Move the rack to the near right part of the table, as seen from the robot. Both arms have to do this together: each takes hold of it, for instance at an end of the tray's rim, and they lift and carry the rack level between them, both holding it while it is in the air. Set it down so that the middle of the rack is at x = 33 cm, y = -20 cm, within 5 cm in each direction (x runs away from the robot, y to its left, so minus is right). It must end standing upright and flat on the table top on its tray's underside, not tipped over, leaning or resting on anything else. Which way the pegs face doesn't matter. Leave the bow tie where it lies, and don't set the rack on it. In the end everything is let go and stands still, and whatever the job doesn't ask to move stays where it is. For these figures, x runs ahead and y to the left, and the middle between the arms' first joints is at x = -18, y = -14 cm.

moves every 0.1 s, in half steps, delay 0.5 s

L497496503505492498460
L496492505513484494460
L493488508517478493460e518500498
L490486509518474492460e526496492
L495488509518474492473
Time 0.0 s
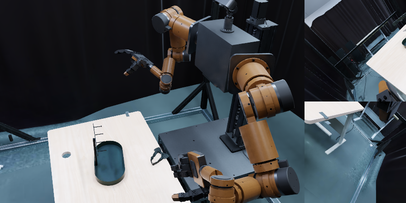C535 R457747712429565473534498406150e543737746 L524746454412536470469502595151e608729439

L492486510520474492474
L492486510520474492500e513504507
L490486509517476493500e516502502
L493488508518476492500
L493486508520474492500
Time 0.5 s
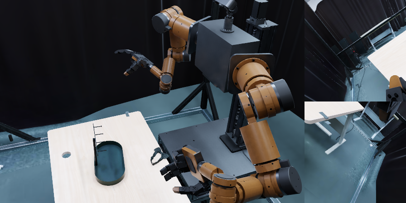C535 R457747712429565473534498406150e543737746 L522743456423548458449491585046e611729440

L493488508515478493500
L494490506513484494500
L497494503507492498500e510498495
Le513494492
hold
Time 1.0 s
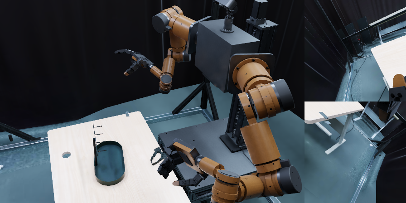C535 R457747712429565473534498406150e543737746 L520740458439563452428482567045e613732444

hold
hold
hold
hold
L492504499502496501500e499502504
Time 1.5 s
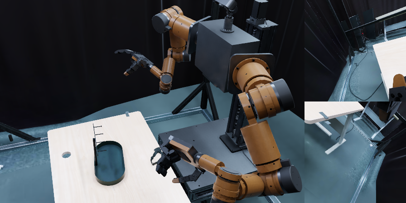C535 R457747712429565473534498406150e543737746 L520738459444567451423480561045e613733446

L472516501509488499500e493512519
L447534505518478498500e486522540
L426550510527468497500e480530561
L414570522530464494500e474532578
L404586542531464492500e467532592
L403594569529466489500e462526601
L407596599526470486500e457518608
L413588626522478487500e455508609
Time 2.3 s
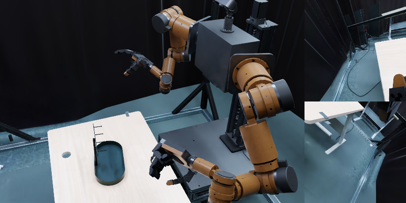C535 R457747712429565473534498406150e543737746 L509745459454574451414475544045e610737455

L418570647515484486500e454498605
L428550661510490489500e458490600
L442526658506496494500e466484590
L458508636e472484573
L468498608501500498500e481484555
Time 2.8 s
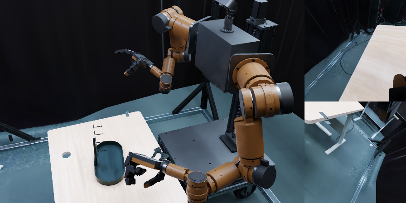C535 R457747712429565473534498406150e543737746 L483771480477589460403479509045e601742480

L484496562e489490530
L493496525e498496512
L498500506
hold
hold
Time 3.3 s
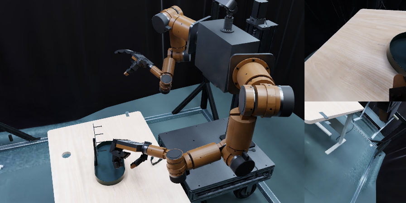C535 R457747712429565473534498406150e543737746 L469778517485592463401485503045e592740501

hold
L497510497
L494522494
L495518496
L494520498e499504472
L492524497e497504467
L496516499
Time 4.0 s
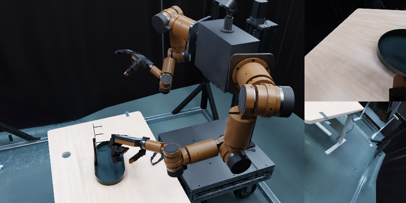C535 R457747712429565473534498406150e543737746 L467780520485592463401485503045e591739503

L499516502500500500493
L500526500500500500493
L500526500e500500489
L500516500e500502483
L500512500
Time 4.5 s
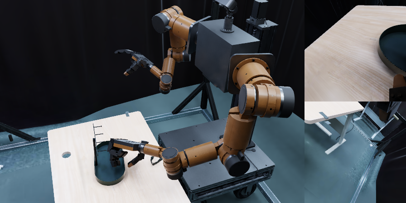C535 R457747712429565473534498406150e543737746 L466784519485592463401485503045e590739499

L498508499500500500495
L497506501500500500495
L496504501500500500484
L494502500500500500484e495500485
L492500497500500500489e496500482
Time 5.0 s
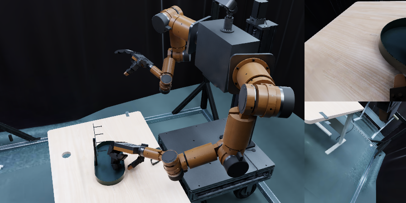C535 R457747712429565473534498406150e543737746 L466789519485592463401485503038e589739498

L494500498500500500490
L496500499500500500496
hold
L501500503
L504502506
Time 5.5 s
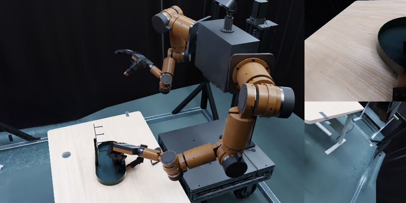C535 R457747712429565473534498406150e543737746 L465790519485592463401485503004e588739497

L508502507500502500500
L509500510e509504482
L509500510500504500500e509504482
L510502508
L509500505
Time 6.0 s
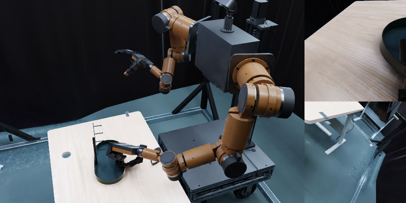C535 R457747712429565473534498406150e543737746 L464790519485592463401485503000e588738496

L506500506500502500500
L506500506
L507500505
L507502505500502500500
L504502506e502500488
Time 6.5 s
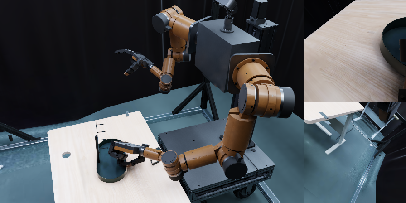C535 R457747712429565473534498406150e543737746 L467790522484592464401485505000e589739495

L503500503e502500488
L505500504
L505500504500502500500
L503500503
L503500503
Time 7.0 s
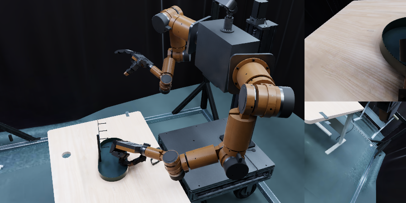C535 R457747712429565473534498406150e543737746 L468791523483592464401485507000e591739494

L503500503
L503500503500502500500
L505500504
L504500501
L503502503
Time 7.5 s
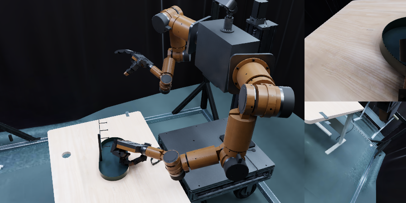C535 R457747712429565473534498406150e543737746 L469791524483592464401485508000e591740493

L503500503500502500500
L503500503
hold
hold
hold
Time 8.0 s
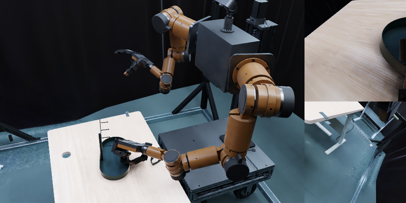C535 R457747712429565473534498406150e543737746 L470791525483592464402485509000e592740493

hold
R490478481501498496460
R479454463503494492460
R471436449503490492460
R465426443503490492460
R464420440501490492474
R465420439501490492475
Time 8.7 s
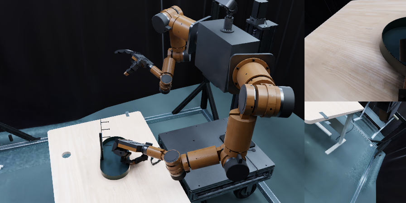C535 R456746710430567474534498406111e542737745 L470791525482592465402485510000e592740493

R465422439501490492500
R465422439501490492500
R466420439501490492500e421500425
R466422439501490490500e410490419
R470432447500492494500
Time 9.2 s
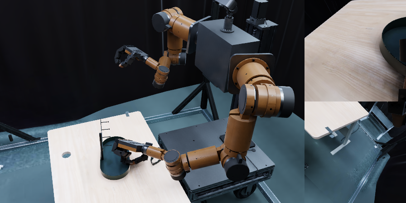C535 R448727696439574471542498409046e531740737 L470791525482592465402485510000e592740493

R477444458499494496500
R488472479
R496492494e478494496
Re482496504
hold
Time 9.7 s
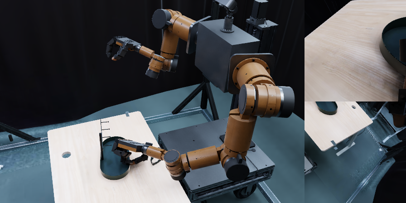C535 R439707680449580468549497413046e516740720 L470791525482592465402485510000e592740493

hold
hold
R500498489502496501500e496498499
R495494456505488504500e492496493
R487488411510478508500e485492482
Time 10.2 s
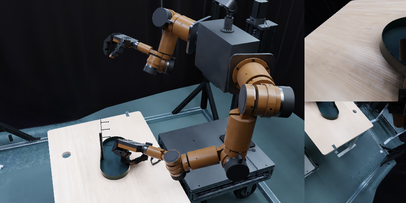C535 R437704677451581468550496414046e510738714 L470791525482592465402485510000e592740493

R486484372517468510500e478488473
R492486338521460512500e472484465
R500492311525454513500e466478458
R511504291528450512500e464472453
R521522287530448511500e462468451
R528536291533448510500e462464452
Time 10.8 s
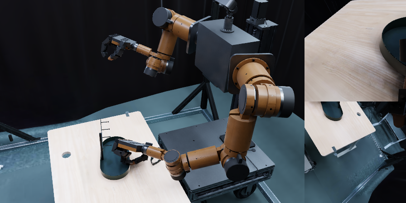C535 R435701654453581466567508426046e506735709 L470791525482592465402485510000e592740493

R531554307534450506500e462460451
R528568327533452501500e464456451
R520578348534458499500e466452452
R509578380531466496500e470450453
R494576404530472494500e471448456
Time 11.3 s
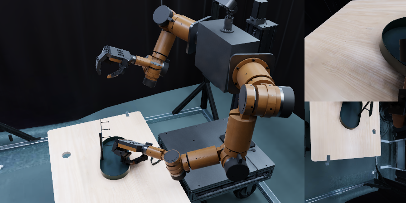C535 R439706602461586467590529468046e498728698 L470791525482592465402485510000e592740493

R481564429528478493500e474448461
R471550451524484494500e479452465
R463536468518488492500e483458471
R462524480515492493500e487462476
R466512488511496493500e490468480
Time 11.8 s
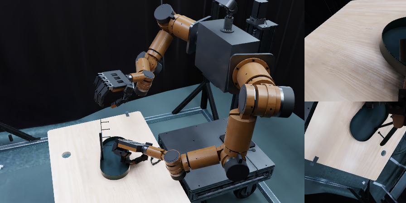C535 R443730561476596484595527516046e489715685 L470791525482592465402485510000e592740493

R473504492506498494500e493476485
R484500498e496486492
R494500500e499494497
hold
hold
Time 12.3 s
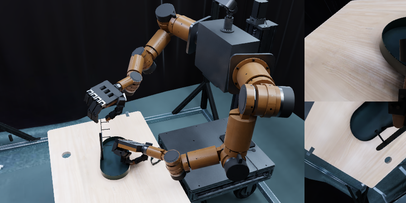C535 R436738554484599496595516528046e486706678 L470791525482592465402485510000e592740493

hold
hold
R501510498
R504522495
R506526494
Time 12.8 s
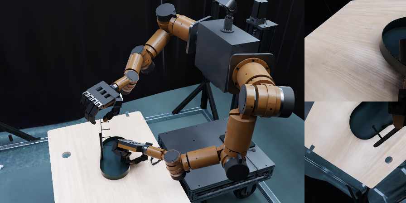C535 R434738554485599497595515529046e485703676 L470791525482592465402485510000e592740493

R506526494
R503526497502498501495
R501528498502498501495
R498528499
R499526502
R499522502
R498518499500500500494
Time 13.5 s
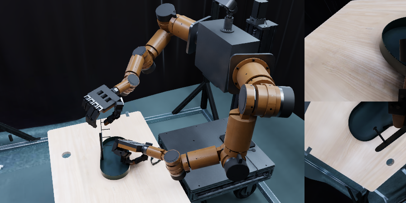C535 R435745552485599497595515529041e488704674 L470791525482592465402485510000e592740493

R498520499500500500494
R497512501501500503486
R496502501501500503486
R496500501500500500479
R497500503500500500480
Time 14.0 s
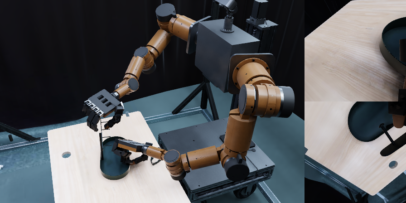C535 R435751552486599497595514529035e490704673 L470791525482592465402485510000e592740493

R499500504
R499500504
R499498502
R497496501 L502498501
R499490502 L502490501e501500485
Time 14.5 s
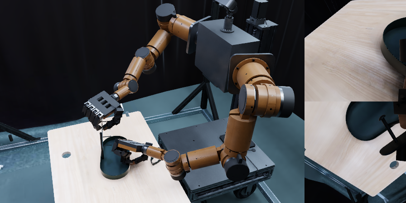C535 R434753552485599498594515529000e491704672 L470790525482592465402485510000e592740493

R499482502 L501484503
R503468516 L501474515
R506458530499500502500 L501464526499500504500
R505456534e460508547 L503458533
R505456534499500502500e466504541 L504460536
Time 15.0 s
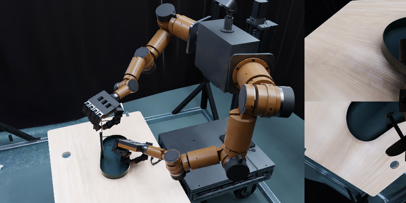C535 R434752553485599498594515529000e489705675 L471789526483592465402485509000e593740492

R503476520 L501478520
R501496504 L499496502
hold
hold
R500500513500502500500 L501500509499502502500
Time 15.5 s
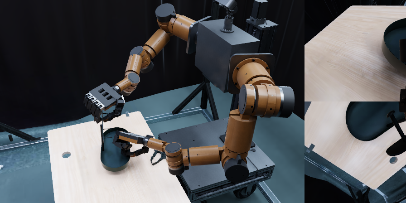C535 R436741560482598498594517530000e482707683 L471780533481592465402484509000e593740490

R500502523 L500500519
R501504526498502499500 L500500523501502498500
R501502528498504499500 L500500523
R503502529 L501500522497504501500
R503502529498502499500 L501500522
R501504528498504499500e506524524 L500500523
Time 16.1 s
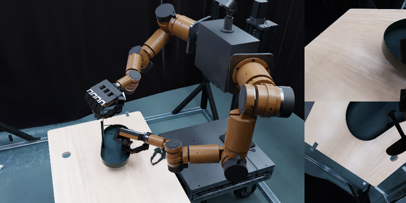C535 R436741563483598498594517529000e481708687 L471780535480591464402483511000e593740491

R501502528e509524522 L500500523498502499500
R503502527499502497500 L501500522498504499500e490496499
R503502529498504499500 L499500521
R503502529 L500500523498504499500
R501502528498502499500 L500500523
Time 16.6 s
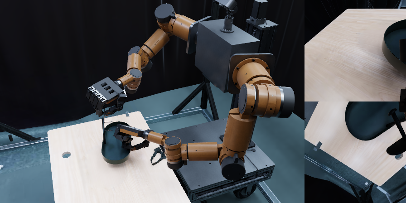C535 R437741571483598497595517526000e480713694 L472779542479591464402483513000e591739494

R501502528 L499498521
R503502529498504499500 L501500522498502499500
R503502529 L500500523
R501502528 L500500523500504500500
R501504528498504499500 L500500523e487496493
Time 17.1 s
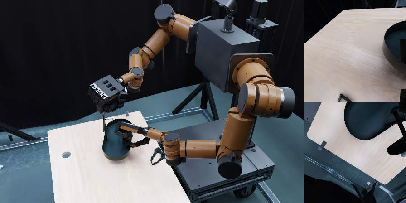C535 R437741578483599496596517523000e480716700 L472780547479591463403484516000e590738495

R503504529 L501500522498502499500e486494491
R503506527 L501504522
R501508526500502500500 L498508523500504500500
R502510524 L501508522
R503510522500504500500 L501508520
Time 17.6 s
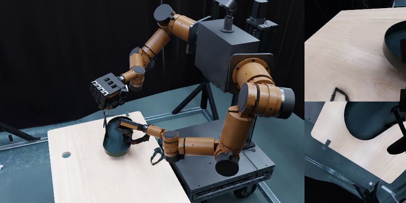C535 R438742585484599495596517520000e480719706 L472780553478590463403484518000e588737498

R501508522 L500508519500502500500
R502504513 L500504513e490496492
R501508509 L500506506e493498491
R501512509 L500512506
R500514511 L501514509
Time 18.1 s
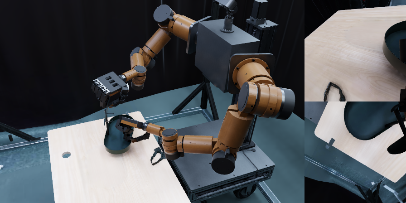C535 R439744593484599495597517518000e481721712 L472782560477590463403484521000e586736500

R501512509 L501512509
R499512508500502500500 L501510509500502500500
R500510506 L500510506e493498495
R502508507 L501508504e494498494
R502508507 L501508504
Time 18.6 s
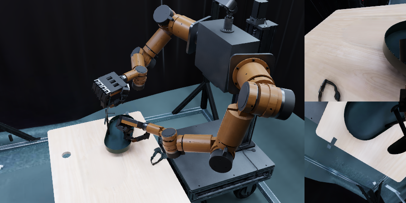C535 R439747595484599495597517518000e482723714 L472784562477590463404484522000e586736501

R501508504 L501508504
R499506504 L501506504
R499504504 L499504502
R499504502 L499504502e493498491
R499504502 L500504500e493498489
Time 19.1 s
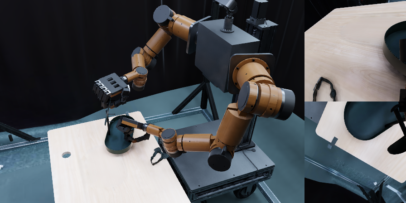C535 R440749597484599495597517517000e482723716 L472786563476590463404484523000e585735502

R499506502 L500506500
R500506500 L500506500
R500504500 L499504502
R499504502 L499504502
R499504502 L500504500
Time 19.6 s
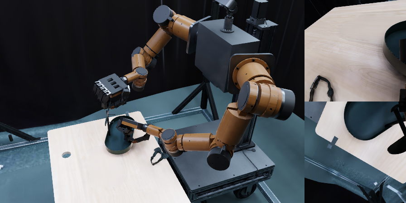C535 R439750597484599495597517517000e483724717 L472788564477590463404484522000e585735503

R502504501 L500504500e494498492
R502504501 L500506500e493498491
R500506500502502501500 L500506500
R499506502 L500504500
R500504500 L501504503
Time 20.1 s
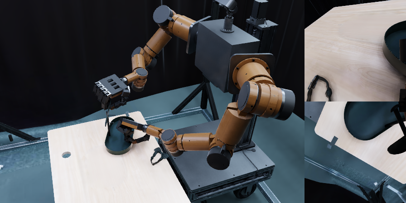C535 R439752598484599495597517517000e483724717 L472789564477590463404484523000e585735504

R500504500 L501504503
hold
hold
hold
hold
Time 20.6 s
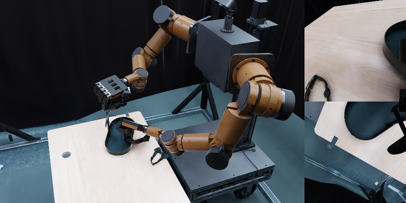C535 R439753598484599496597517516000e483724717 L472790564476590463404484522000e584735504

R500498500 L500500500
R500496500 L500498500
R500496500498500499514 L500496500500502500514
R500496500498500499510 L501496498500502500510
R502494501500500500523 L501494498500500500523
R504492501500500500515 L503492499500500500515
R506486500500500500522 L506486500500500500522
R509480499500500500516 L509480499500500500516
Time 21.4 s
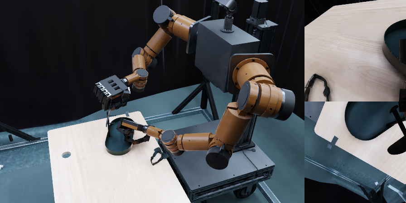C535 R440753598484599495597517516005e483724717 L472790565477590463404484523005e584735503

R508462507500500500505 L515462499499500502505e482496432
R507446517 L520444497e458482398
R509436535498500499504 L537436496497502501505
R510432550498500499505 L551432495497502501505
R508434554500500500506 L553432495497504503506e397390397
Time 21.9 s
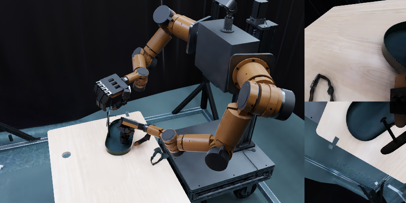C535 R441750598484599496597517516047e483724718 L474787564477591464404485523046e581733495

R511434553 L554434496e419404431
R507464528 L524458494496502505500
R502492507 L508492501
hold
hold
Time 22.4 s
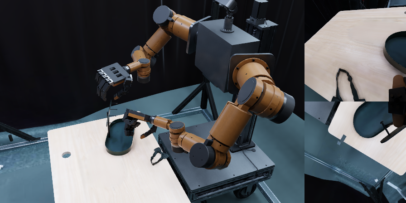C535 R443733608483598496597517516055e481723723 L485771564479591465403486522054e569723472

hold
hold
hold
hold
hold
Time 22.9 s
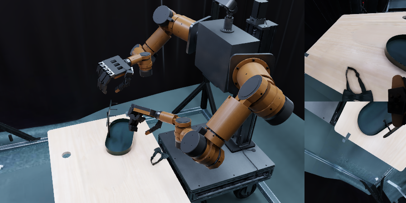C535 R444728612483598496597517516056e480722726 L488766564476590464404484523056e561714466

hold
hold
hold
hold
hold
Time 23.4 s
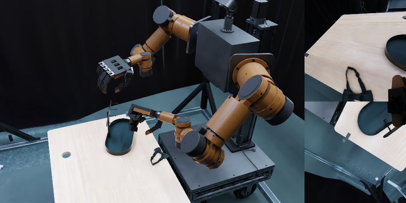C535 R444728612483598496597517516056e480722726 L488766564476590464404484523056e561714466

hold
